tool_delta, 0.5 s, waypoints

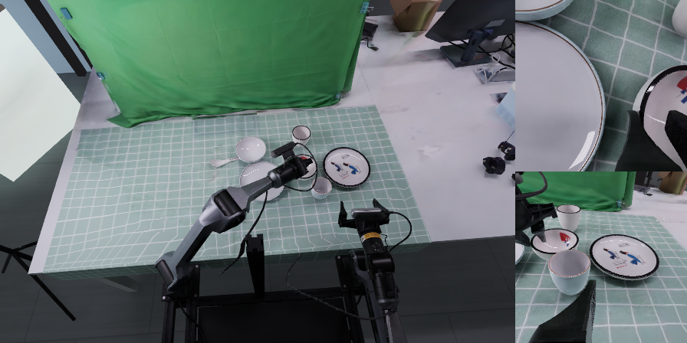R 310 880 386, 0 32 95, 100 -8 3, 99. L 113 961 574, 5 87 49, 92 -23 31, 29. Camera 1022, -2 86 50, 100 2 0

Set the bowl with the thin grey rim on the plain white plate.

L540458468508495485502
